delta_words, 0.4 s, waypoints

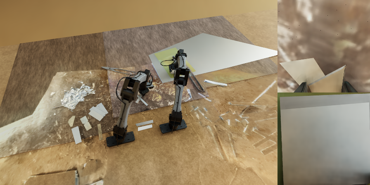R 348 1104 1096, -4 96 28, 99 1 12, 91. L 33 1116 831, -3 100 5, 56 6 -82, 32. Camera 1130, 0 80 60, 100 0 0

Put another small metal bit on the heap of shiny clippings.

R left 1 up 1 away 2 tipaway 0 close 1 L down 5 near 7 tipnear 1 cw 1 close 11
